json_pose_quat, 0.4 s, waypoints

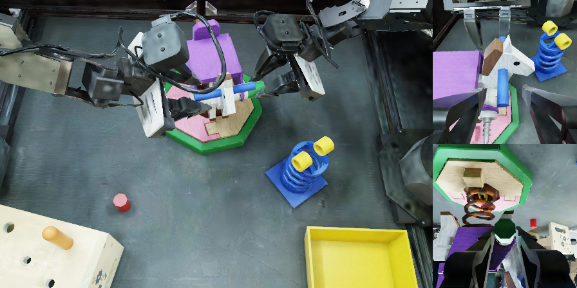R 129 -110 138, -15 68 -72, -96 -27 -5, 26. L 66 -6 203, 26 -79 -55, -96 -25 -9, 38. Camera -261 -11 699, 44 -4 -90, 1 -100 5
{"right": {"position": [0.129, -0.110, 0.138], "rotation": [0.244, -0.745, 0.554, 0.282], "gripper": 0.026}, "left": {"position": [0.066, -0.006, 0.203], "rotation": [0.255, 0.684, -0.556, 0.398], "gripper": 0.038}}

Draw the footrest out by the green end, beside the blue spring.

{"right": {"rotation": [0.243, -0.745, 0.554, 0.282], "gripper": 0.000}, "left": {"position": [0.067, -0.007, 0.202], "rotation": [0.257, 0.687, -0.552, 0.398], "gripper": 0.037}}
